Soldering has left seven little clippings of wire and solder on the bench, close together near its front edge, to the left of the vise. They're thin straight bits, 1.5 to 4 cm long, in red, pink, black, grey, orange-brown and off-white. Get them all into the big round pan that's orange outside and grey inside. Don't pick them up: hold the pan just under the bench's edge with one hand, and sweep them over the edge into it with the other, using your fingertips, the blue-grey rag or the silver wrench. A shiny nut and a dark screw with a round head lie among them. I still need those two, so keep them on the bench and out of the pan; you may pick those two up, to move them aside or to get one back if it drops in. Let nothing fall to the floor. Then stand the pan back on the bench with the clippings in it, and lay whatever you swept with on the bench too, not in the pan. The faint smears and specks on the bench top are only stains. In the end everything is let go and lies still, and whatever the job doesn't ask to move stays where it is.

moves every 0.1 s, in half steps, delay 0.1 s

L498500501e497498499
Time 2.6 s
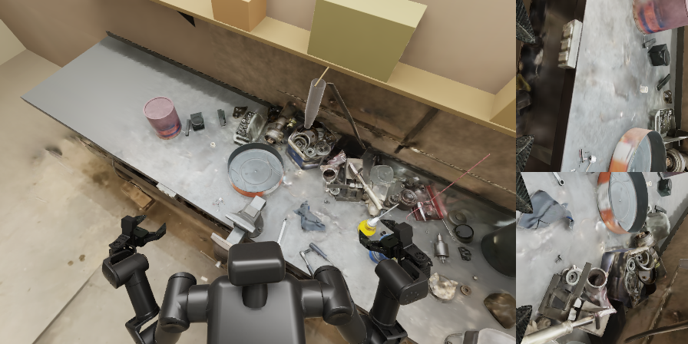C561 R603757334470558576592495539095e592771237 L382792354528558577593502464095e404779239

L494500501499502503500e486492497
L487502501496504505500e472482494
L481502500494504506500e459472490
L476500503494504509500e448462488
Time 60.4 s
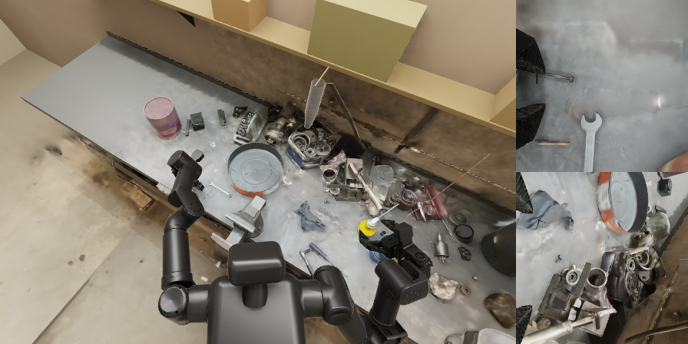C561 R603757334470558576592495539095e592771237 L413826406509600504585494448035e429732331

L489506502
hold
hold
hold
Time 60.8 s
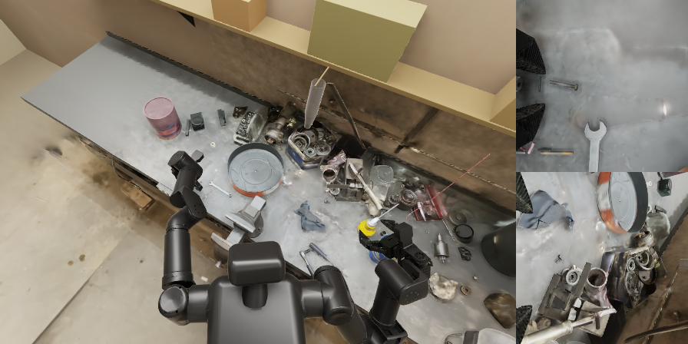C561 R603757334470558576592495539095e592771237 L411827406506600504585497448035e430734331

hold
L503500498
L504500495
L507502493
L507502493e451448505
L513502490e447444505
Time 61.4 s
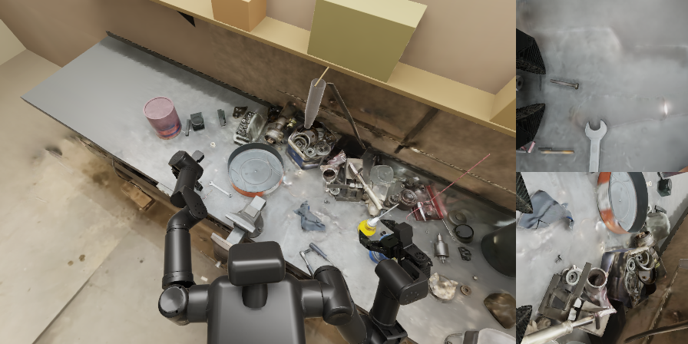C561 R603757334470558576592495539095e592771237 L412827406505600504585498448035e430733331

L522500486497500492500e459460502
L527498483495500492500
L521502485496502493500
L521502485496500493500
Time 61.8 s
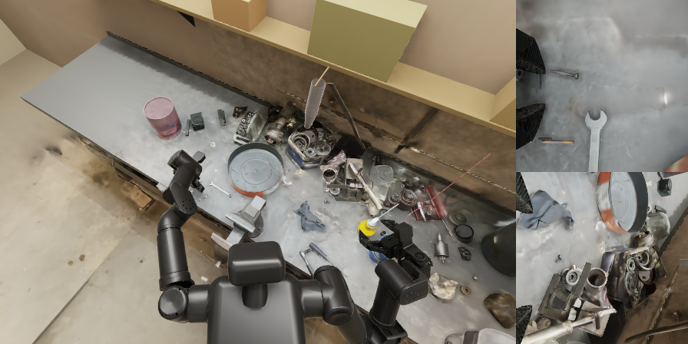C561 R603757334470558576592495539095e592771237 L414827404508600503585495447036e424726332

L523502484496500493500
L524502482494500494500
L523500481493500493500
L523500484494500494500
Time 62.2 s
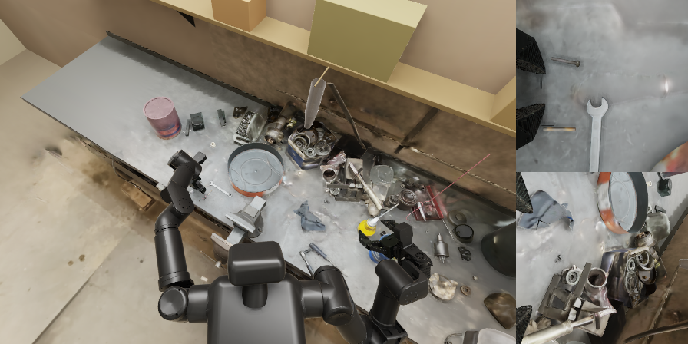C561 R603757334470558576592495539095e592771237 L417827401511599501585491448036e422724332

L523504484497500495500
L523502484
L528502480
L521506485
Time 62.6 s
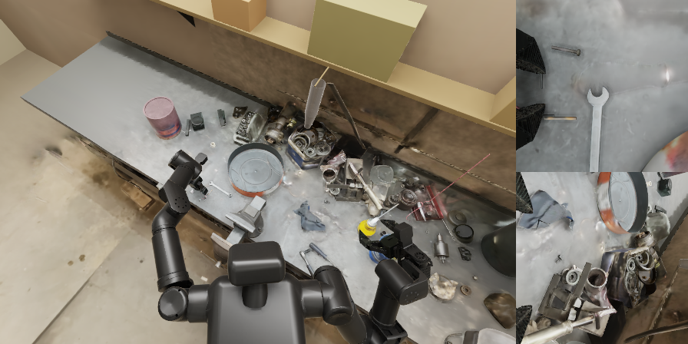C561 R603757334470558576592495539095e592771237 L420826400512599500585489448036e419722331

L518504487
L518502484
L520500483
L513498487
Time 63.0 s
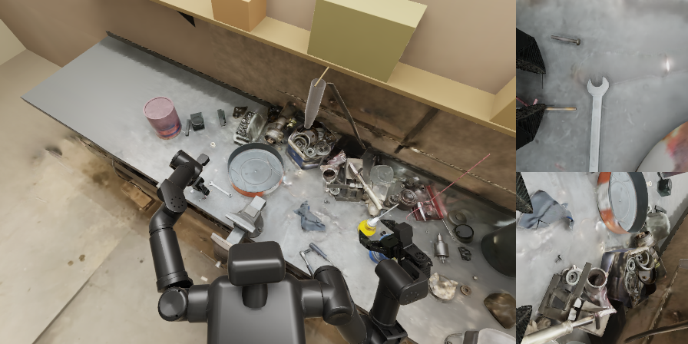C561 R603757334470558576592495539095e592771237 L423826398513599500585489448036e417721331

L511498491
L509498492
L511498491
L509498492
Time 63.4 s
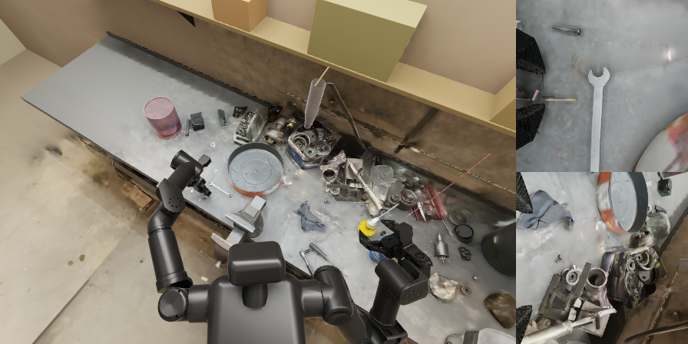C561 R603757334470558576592495539095e592771237 L425826396513599499584488448036e416720331

L504498495
hold
L502500499
hold
L500500500
hold
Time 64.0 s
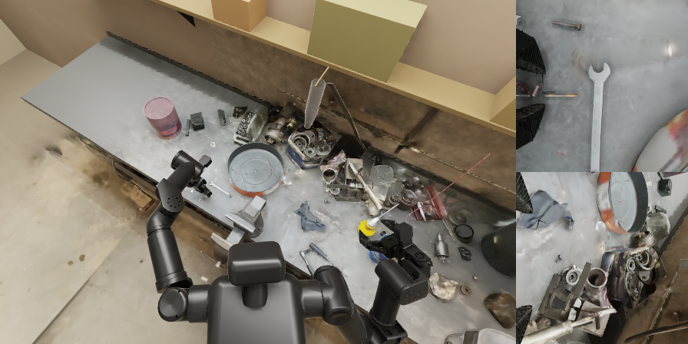C561 R603757334470558576592495539095e592771237 L426826396514599499584488448036e416719331

hold
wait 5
L495482503
L492462505501498502500
L501442513510486501500
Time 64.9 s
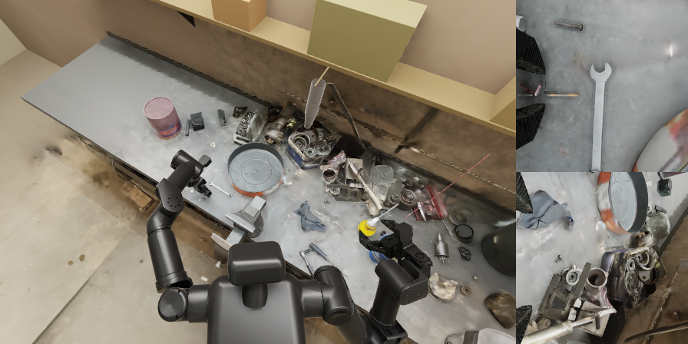C561 R603757334470558576592495539095e592771237 L425825396513599498585488448036e415718330

L515432517516474499500
L525430517518470498500
L528432518519470500500
L530440519518470498500
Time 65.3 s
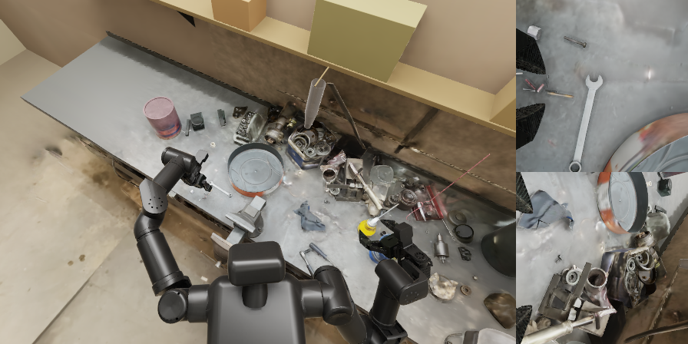C561 R603757334470558576592495539095e592771237 L427813399510599511593495465036e406712327

L533444519518470498500
L541460529517470501505
L550472535517470501505
L558490540516472499500
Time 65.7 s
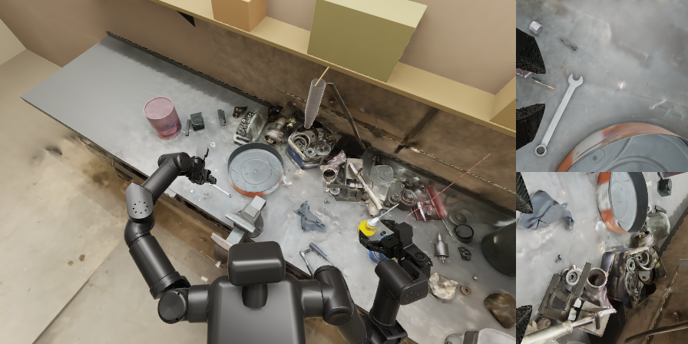C561 R603757334470558576592495539095e592771237 L434803404504596526599499487037e400711324

L558500540513476499500
L548504529510482501500
L545502526510484501500
L540502527509484499500
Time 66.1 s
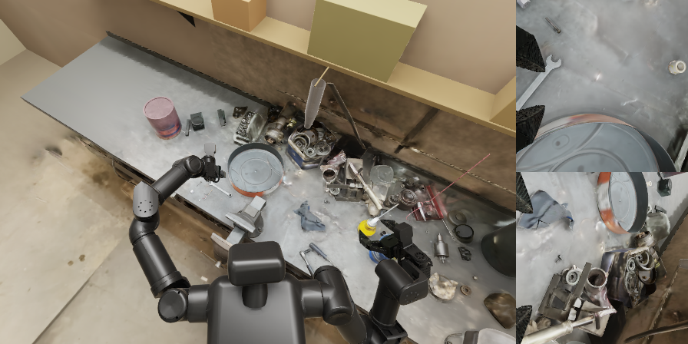C561 R603757334470558576592495539095e592771237 L443803412497593535600501505040e403713326

L540502522506488499500
L530502519506490501500
L522500517506490501500
L519500512504492500500
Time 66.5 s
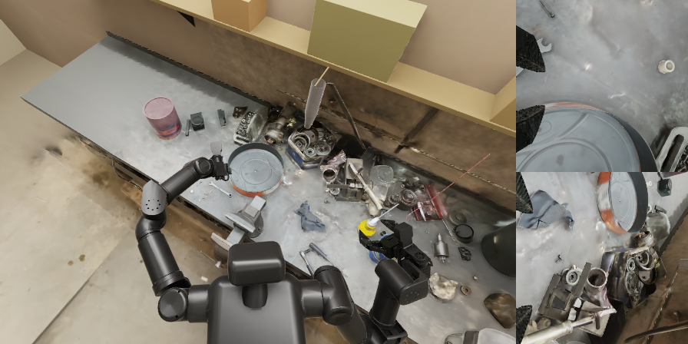C561 R603757334470558576592495539095e592771237 L450803417493592540599501514040e407716328

L515500512503494498500
L512500509502496499500
L511498507502496499500
L510498508503496501500
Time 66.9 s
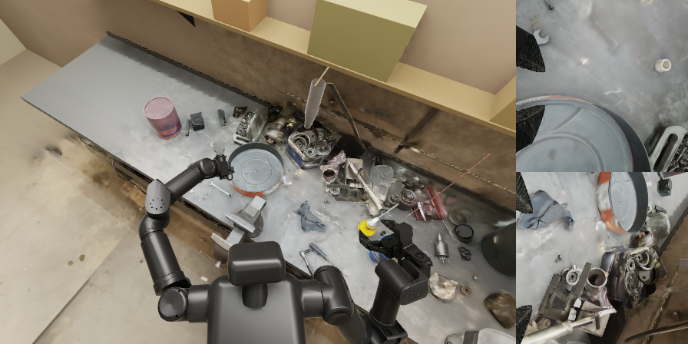C561 R603757334470558576592495539095e592771237 L453804418492591541598501518040e410717329

L510498508503496501500
L510498508502496499500
L507498507502496499500
L503498505
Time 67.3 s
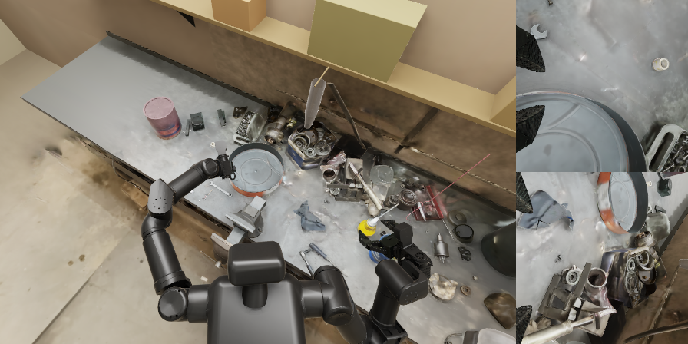C561 R603757334470558576592495539095e592771237 L454804420491590542598500520040e412718329

L503498501
L501496502
L501496502
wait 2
L500510504
L499524510
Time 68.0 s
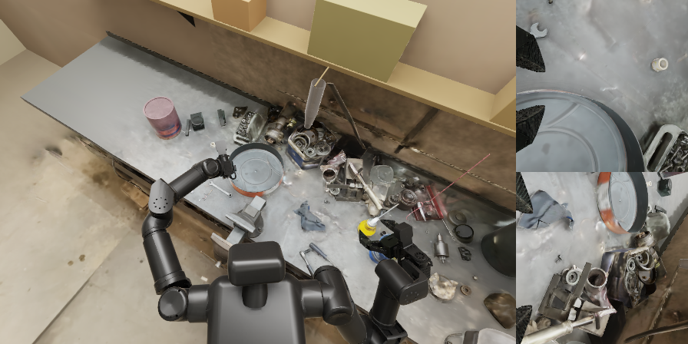C561 R603757334470558576592495539095e592771237 L455804420491590542598500521040e413718330

L497542514
L495548515
L497534507
L497526507
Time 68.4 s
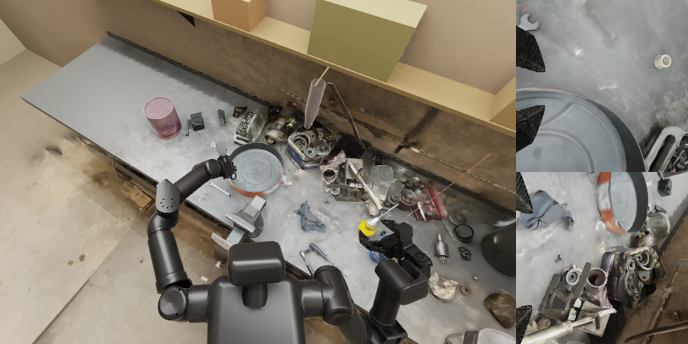C561 R603757334470558576592495539095e592771237 L454810423491590543598500521040e417721331

L497526511
L495528508
L496524505
L498514504
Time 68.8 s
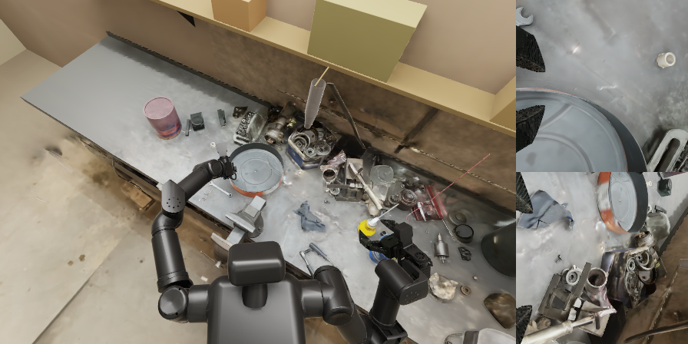C561 R603757334470558576592495539095e592771237 L454815425491590543598500521040e420723331

L499512503
L499512503
L498514501
L498512501
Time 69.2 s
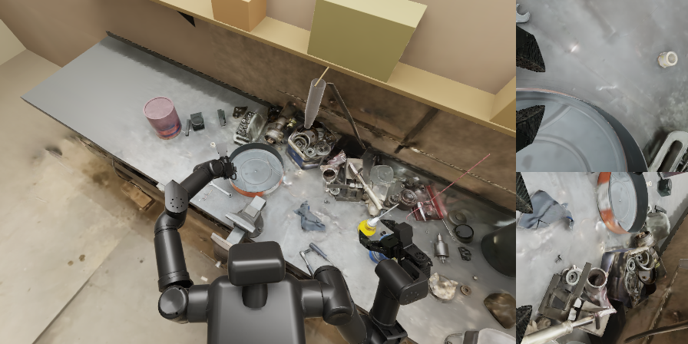C561 R603757334470558576592495539095e592771237 L454817426491590543598500521040e422725332

L497512502
L498512504
L498510501
L501506497500500500461
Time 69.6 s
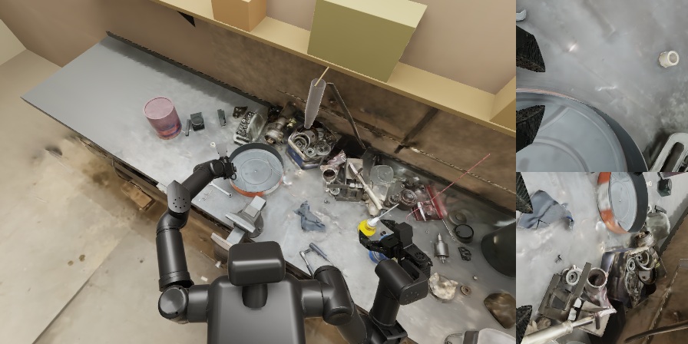C561 R603757334470558576592495539095e592771237 L453819427491590543598500521040e424726332

L501504497500500500461
L499502498500500500471
L497502499500500500491
hold
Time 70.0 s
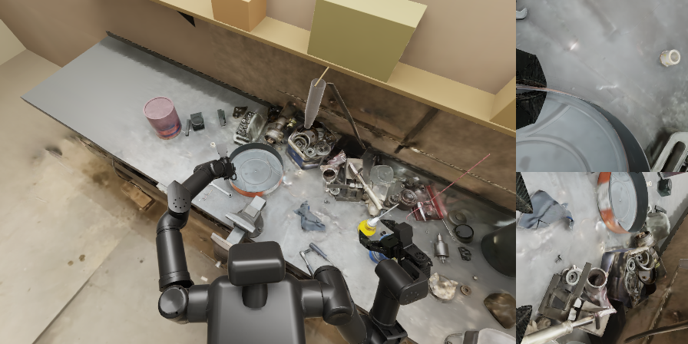C561 R603757334470558576592495539095e592771237 L454819427491590543598500521004e424726332

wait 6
L500484500
L500466500
L498446501
L500434504
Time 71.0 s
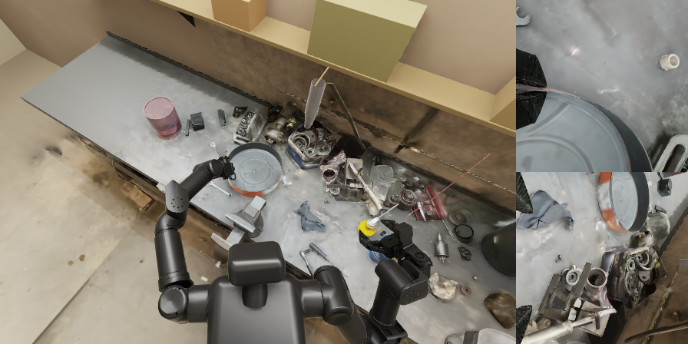C561 R603757334470558576592495539095e592771237 L452816426490590542598501522004e421724332

L481440500
L459452495
L463470497
L463480497
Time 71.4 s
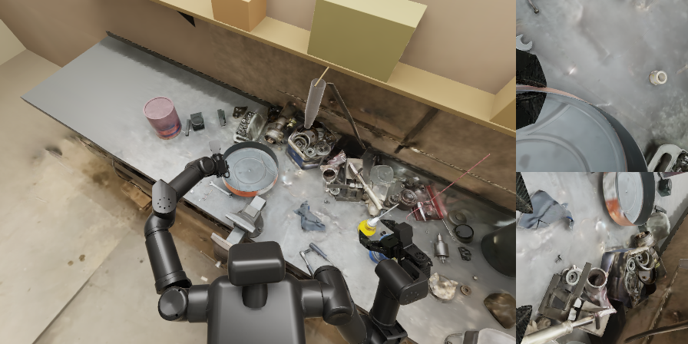C561 R603757334470558576592495539095e592771237 L445809424490590542598501522004e413720330

L455486492
L434486492
L460484497
L467486497
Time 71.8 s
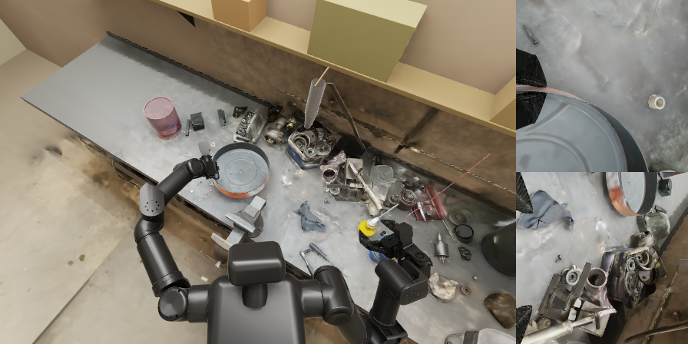C561 R603757334470558576592495539095e592771237 L433808422489590542598501522004e404718326

L456486494
L433486495
L460486499
L466486495
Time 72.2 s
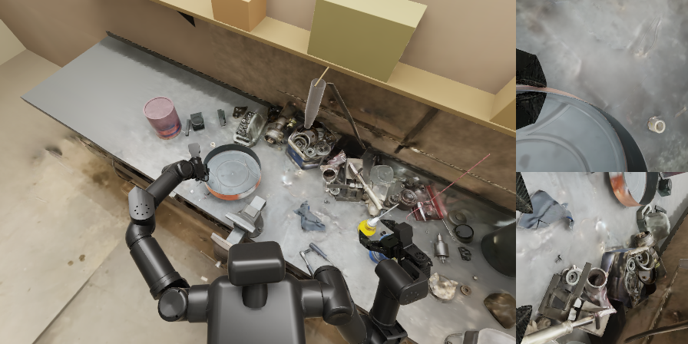C561 R603757334470558576592495539095e592771237 L422808419489590542598501522004e397717322

L458486489
L435486486
L462486495
L471486487
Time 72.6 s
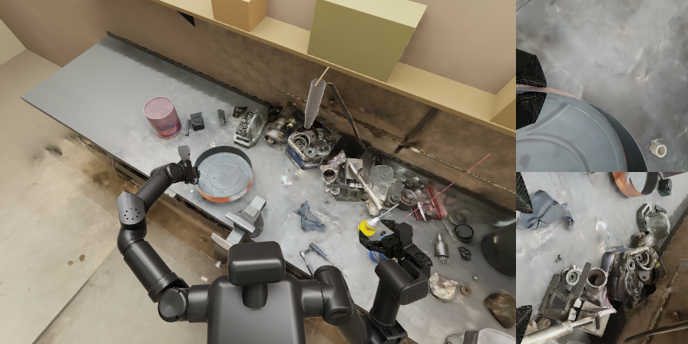C561 R603757334470558576592495539095e592771237 L410808416489590542598501522004e390716318

L464486476
L443488469
L469486484
L479486478
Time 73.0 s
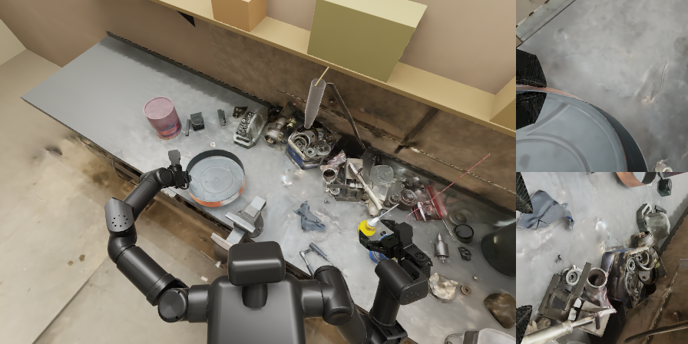C561 R603757334470558576592495539095e592771237 L400808410489590542598501522004e383715311

L473486465
L457488454
L479486473
L486486473
